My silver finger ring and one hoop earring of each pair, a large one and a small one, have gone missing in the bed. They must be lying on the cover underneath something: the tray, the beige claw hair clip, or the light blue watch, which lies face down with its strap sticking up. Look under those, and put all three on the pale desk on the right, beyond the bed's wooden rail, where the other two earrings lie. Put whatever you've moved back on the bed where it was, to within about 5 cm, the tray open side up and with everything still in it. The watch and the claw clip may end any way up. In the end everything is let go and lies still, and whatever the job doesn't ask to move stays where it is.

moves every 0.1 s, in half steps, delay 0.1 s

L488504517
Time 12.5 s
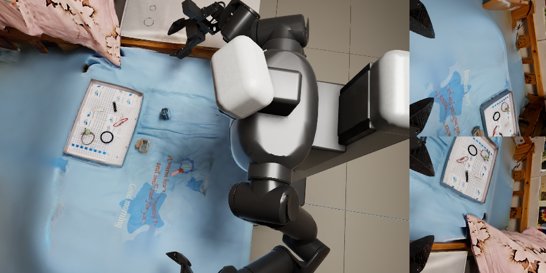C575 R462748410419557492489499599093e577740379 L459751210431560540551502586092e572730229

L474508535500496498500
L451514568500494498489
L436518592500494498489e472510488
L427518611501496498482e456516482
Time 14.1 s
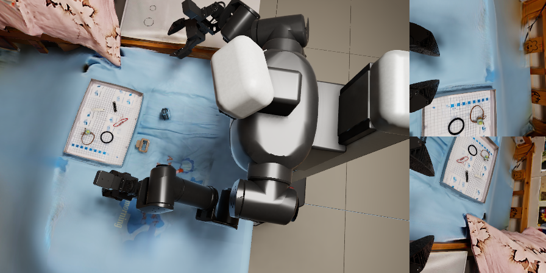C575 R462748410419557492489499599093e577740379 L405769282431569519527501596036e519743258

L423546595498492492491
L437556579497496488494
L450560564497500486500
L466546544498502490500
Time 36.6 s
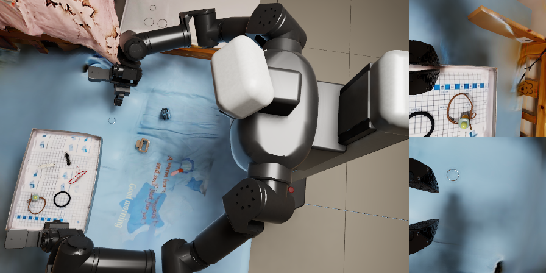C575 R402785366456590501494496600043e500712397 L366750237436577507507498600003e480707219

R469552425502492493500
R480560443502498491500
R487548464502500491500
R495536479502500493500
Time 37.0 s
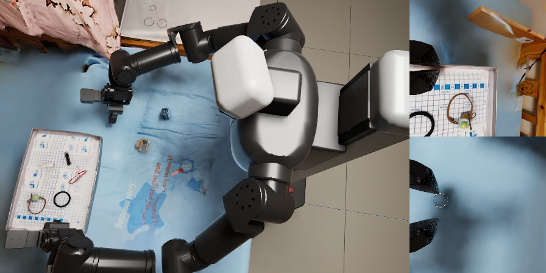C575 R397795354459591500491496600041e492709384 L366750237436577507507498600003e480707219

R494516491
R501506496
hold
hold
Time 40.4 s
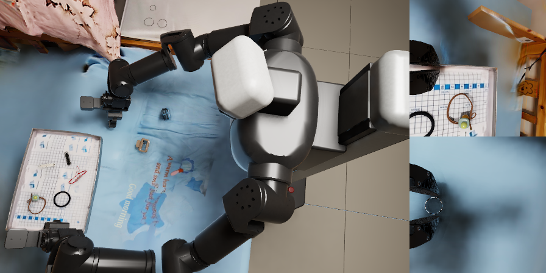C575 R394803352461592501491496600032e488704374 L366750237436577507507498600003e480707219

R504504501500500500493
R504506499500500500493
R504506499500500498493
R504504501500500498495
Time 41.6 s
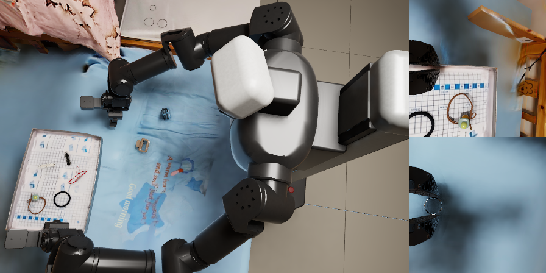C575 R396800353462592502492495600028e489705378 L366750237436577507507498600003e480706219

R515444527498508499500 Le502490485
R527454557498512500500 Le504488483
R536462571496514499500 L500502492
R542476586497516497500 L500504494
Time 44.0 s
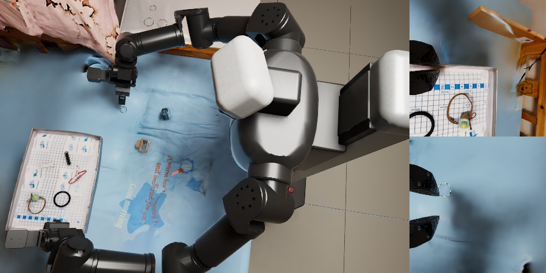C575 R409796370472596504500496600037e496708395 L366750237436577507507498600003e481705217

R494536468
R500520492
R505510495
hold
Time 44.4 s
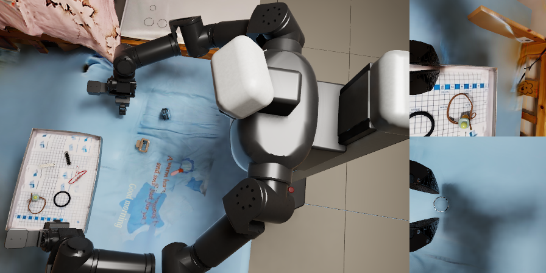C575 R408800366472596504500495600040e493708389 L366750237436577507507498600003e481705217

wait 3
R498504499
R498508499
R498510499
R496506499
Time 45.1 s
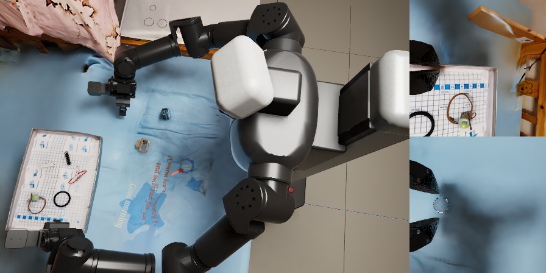C575 R408802366472596504500496600040e493708388 L366750237436577507507498600003e481705217

R496506499
R496508499
R496510501
R496506501
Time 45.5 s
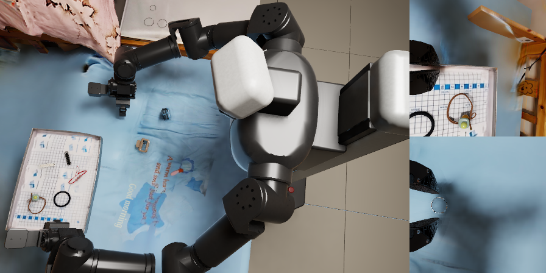C575 R407803366472596504500496600040e492708387 L366750237436577507507498600003e481705217

R496504501
R496506499
R498506499
R500504498
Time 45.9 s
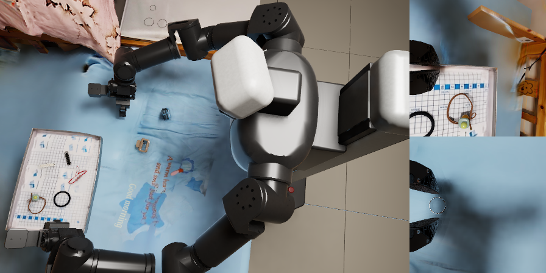C575 R407805366472596504500496600040e492707386 L366750237436577507507498600003e481705217

R498502500e493488498
R498504500e491488498
R499504511
R500504506
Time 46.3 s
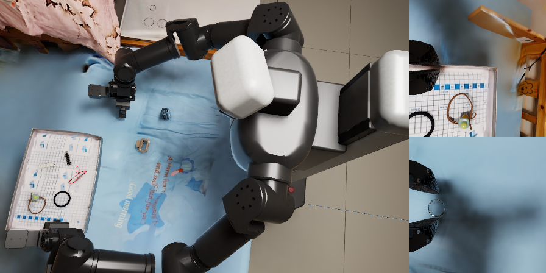C575 R407805365472596504499496600040e491706386 L366750237436577507507498600003e481705217

R500500500
hold
hold
hold
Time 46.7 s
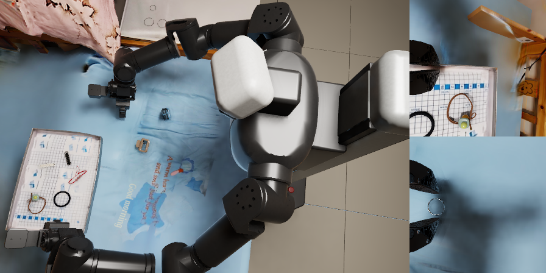C575 R406805365472596504500496600040e491706386 L366750237436577507507498600003e481705217

hold
R498502500500500500495
R498502500500500500495
R499502502500500500493
R499504504500500500493
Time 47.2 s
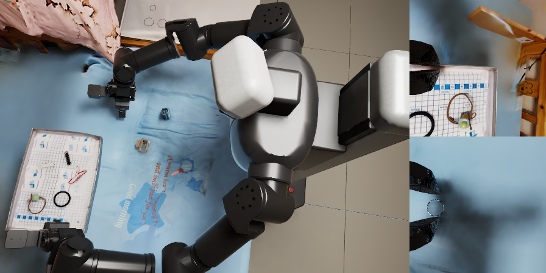C575 R406805365472596504500496600037e491706385 L366750237436577507507498600003e481705217

R501504504500500500493
R501504506502500500493
R502504508502500500493
R502504510502500500493
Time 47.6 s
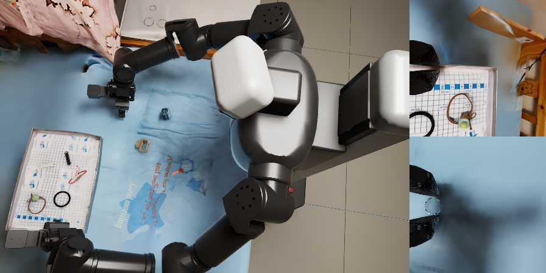C575 R406805364472596503499497600030e490706385 L366750237436577507507498600003e481705217

R502504510502500500493
R502504510502500500493
R503504512502500500495
R503504512502500500495
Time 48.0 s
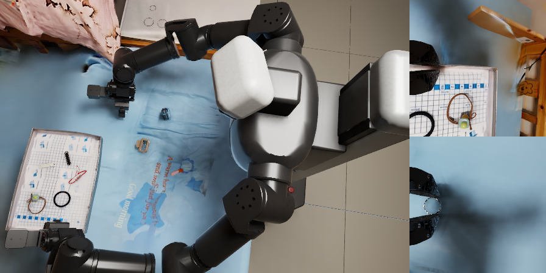C575 R406805364472596502499497600027e490706385 L366750237436577507507498600003e481705217

R503504512502500500507
R502504510
R502504510
R501504504501502498514
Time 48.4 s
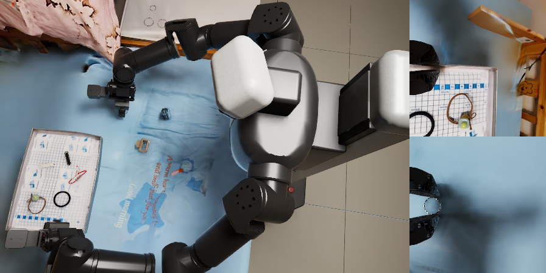C575 R406805364472596503499497600027e490706385 L366750237436577507507498600003e481705217

R500504498501502498511
R501502498502500500508
R503500497
R507496502
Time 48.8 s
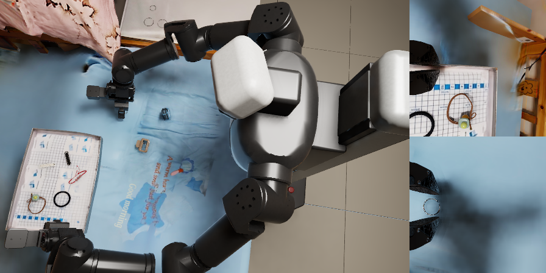C575 R406805364472596504499496600037e490705384 L366750237436577507507498600003e481705217

R508494506500498498500
R509492504
R507490502500498498500
R505494505
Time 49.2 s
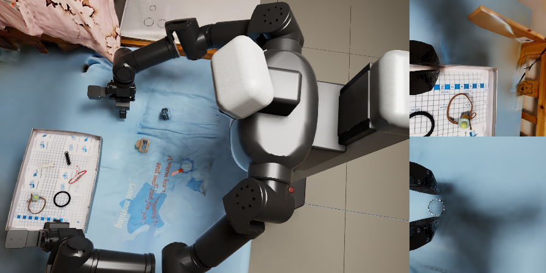C575 R408804364474596503498496600037e491706386 L366750237436577507507498600003e481705217

R501498504
R497498505
R499498504
hold
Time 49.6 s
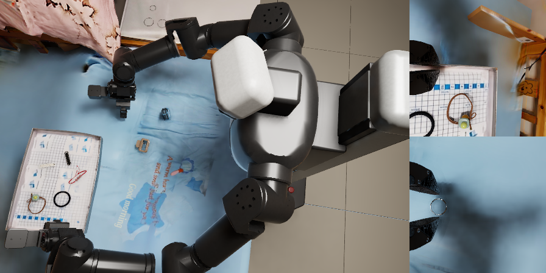C575 R408804364474597503498496600037e491706386 L366750237436577507507498600003e481705217

hold
R499498504
R499498504
hold
hold
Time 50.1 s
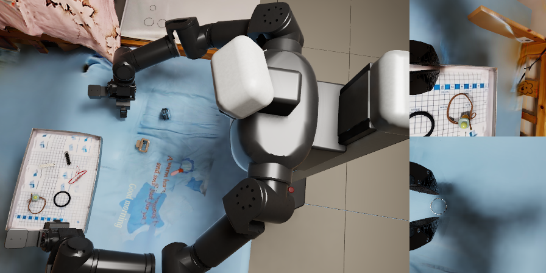C575 R408804364474597503498496600037e491706386 L366750237436577507507498600003e481705217

hold
R496504501
R496508501
R498508499
R500506498
R500504498
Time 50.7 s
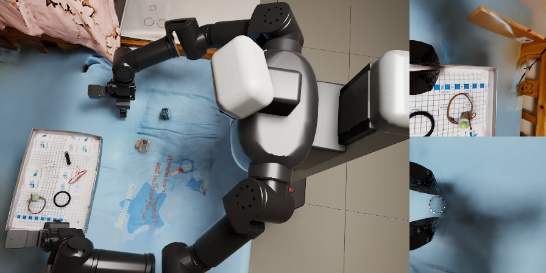C575 R408805365474597503498496600037e490705385 L366750237436577507507498600003e481705217

R499506496
R499506496
R499506496
R500504498
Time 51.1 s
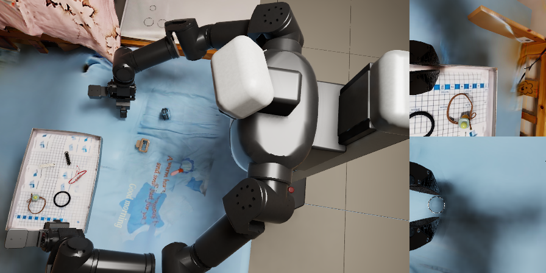C575 R407806365474597503498496600037e490705385 L366750237436577507507498600003e481705217

R501506498
R501508498
R500500500
R500500500
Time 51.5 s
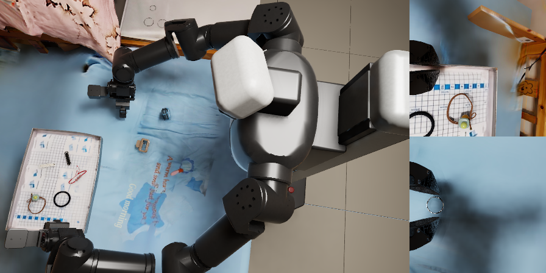C575 R407806365474596503498497600037e490705384 L366750237436577507507498600003e481705217

hold
hold
hold
hold
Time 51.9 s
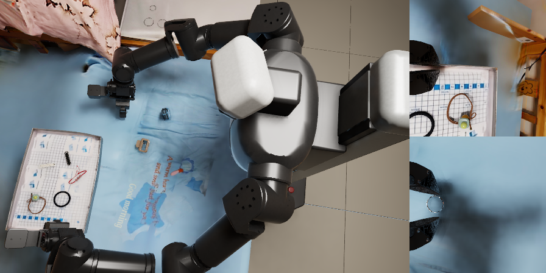C575 R407806365474597503498496600037e490705384 L366750237436577507507498600003e481705217

hold
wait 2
R503504497500500500495
R507506496500500500495
R508506498500500500493
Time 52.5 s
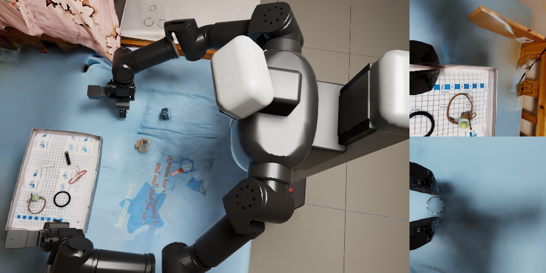C575 R407805364474596503498496600035e490705384 L366750237436577507507498600003e481705217

R507506502500502498493
R505506503500502498493
R505506505500500500493
R506506507502500500493
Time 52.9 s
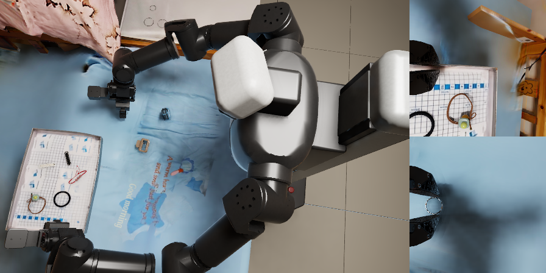C575 R407805363473596502498497600029e490705384 L366750237436577507507498600003e481705217

R506506507502502500495
R506506507501502498495
R506506507501500498507
R506506509
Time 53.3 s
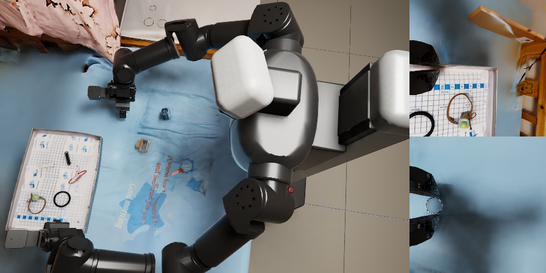C575 R407805363473596502498497600028e490706385 L366750237436577507507498600003e481705217

R506506509
R506506507
R506506507
R509488510502502500500
R509472512500504500500
R508456517498506500500
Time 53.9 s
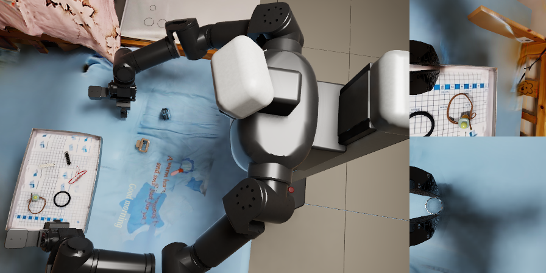C575 R408804364474597503498496600028e491706387 L366750237436577507507498600003e481705217

R510450522
R514456538498508500500 Le503490487
R519460551498512500500 Le502488485
R525468566500514500500 L500502492
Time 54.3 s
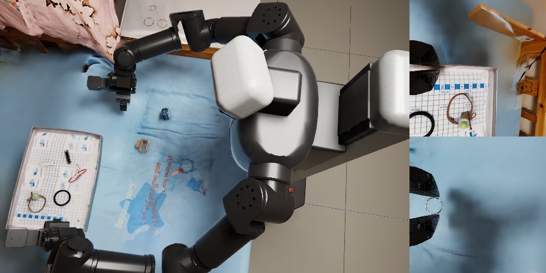C575 R411795370474597504503497600028e495707395 L366750238436577507508497600003e481704216

R526474572499514502500 L501502496
R529478573498512500500
R531478575500512500500
R529476573500512500500
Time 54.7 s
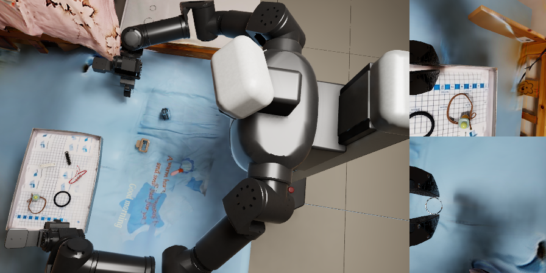C575 R417789384475597505512498599028e503708406 L366750237436577507508498600003e481704215

R529478575500512500500
R528478578500512502500e540506535 Le501490489
R530478577500512502500e539504534 Le501490489
R529478575498514500500 L499500494
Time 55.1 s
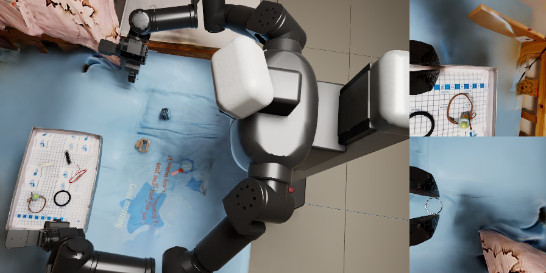C575 R422785398475596507520498598028e510708414 L366750238436577507508497600003e481703215

R530478577500514500500
R528478578500512500500
R530480577500512500500
R528482578500514500500 L501506514
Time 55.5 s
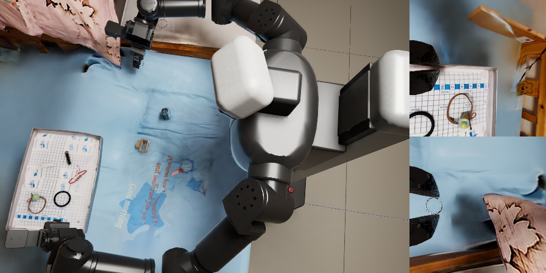C575 R428781413476597509529499596028e517707421 L366750237436577507508498600003e481703214

R528484578500512500500 L506512532500502500498
R528486578500512500500 L514524565502506500498
R528488580500512500500 L518530582500506500498
R528492580500510500500 L523536601502508500498
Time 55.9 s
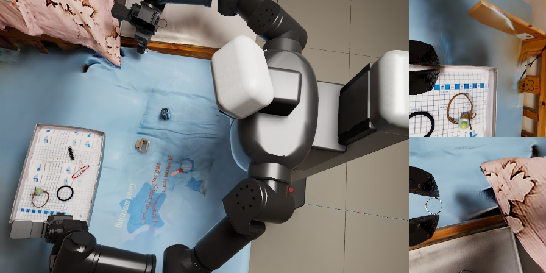C575 R434778428476597510537499593028e522703427 L368753244436577507509498600003e481706217

R529492582500508500500 L523540610502508500498
R529492582500508500507 L524542614502508500498
R525492582500508502500 L527544615502510500498
R500500500500500500500 L500500500500500500498
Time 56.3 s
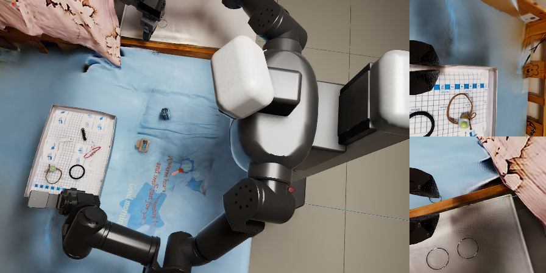C575 R440777446477597511542500591025e526699431 L372761268436576511514497599003e482713225

R500500500500500500507 L500500500500500500498
L493496498
R508498525 L510510531
R501496504500500500507 L503504505
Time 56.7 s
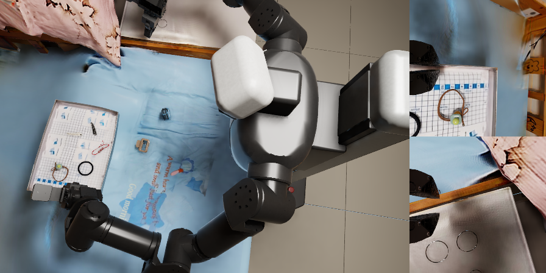C575 R440778446477597511542500591023e527698432 L372761268436576511514497599003e482714226

R500498502
hold
R499498502500500500507
hold
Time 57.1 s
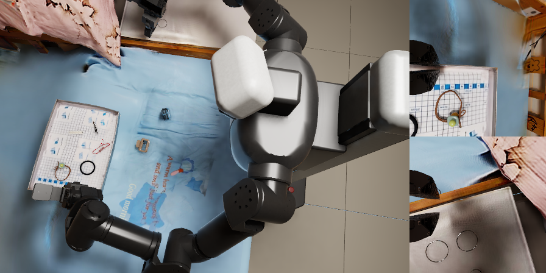C575 R440778446477597511542500591021e527698432 L372761268436576511514497599003e482714226

hold
R500498500500500500507
hold
R499500496502510501500 L504508517
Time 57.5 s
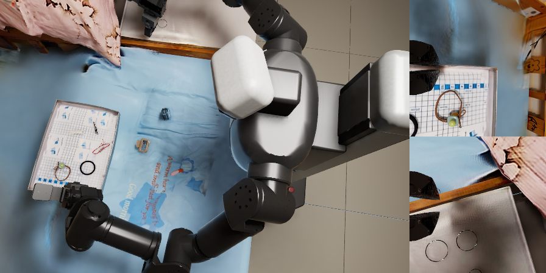C575 R440777446477597510542500591018e527699432 L372761268436576511514497599003e482715227

R500500492502520501507 L509514535500502500498
R501506481502532501500 L516524566502506500498
R501506477505544503500 L520532582500506500498
R502510468505548503514 L527540600500508498498
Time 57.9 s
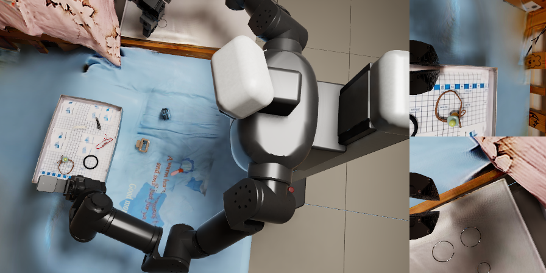C575 R439777445478596518559498581016e530703431 L374764276436576512516498599003e482717230

R504510468505550503506 L529544610501510498498
R504508466505550503513 L527550607502510500498
R502508467505550503509 L527558600501508498498e511528561
R502510468505552503517 L525572576e513526552
